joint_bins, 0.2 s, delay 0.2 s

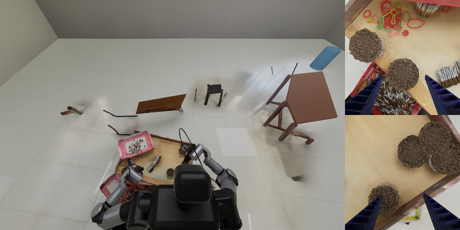R joints -43 -31 36 -98 -42 87 -83, 410 -94 93, 24 22 -94, 68 -74 0, 78. L joints 9 56 -9 -129 28 80 25, 284 377 83, 35 20 -91, 50 -87 0, 83. Camera -54 62 1333, 62 -1 -79, -1 -100 1

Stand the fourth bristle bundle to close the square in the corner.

130 128 129 124 130 129 131 199 128 128 128 128 128 128 128 207
